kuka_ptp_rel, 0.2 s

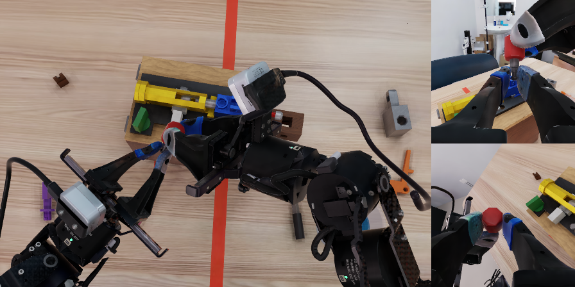R joints 11 17 -23 113 63 -2 -59, 274 54 272, 34 86 -39, 58 -52 -63, 19. L joints -1 -54 57 100 -37 7 -45, 258 69 249, 74 -65 18, -66 -75 1, 8. Camera 128 1 819, 24 1 -97, 6 -100 0

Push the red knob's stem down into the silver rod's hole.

R: PTP_REL {A1 0.18, A2 -0.18, A3 -0.09, A4 -0.11, A5 -0.08, A6 -0.24, A7 -0.07}
R: GRIP(0.0)
L: GRIP(0.0)
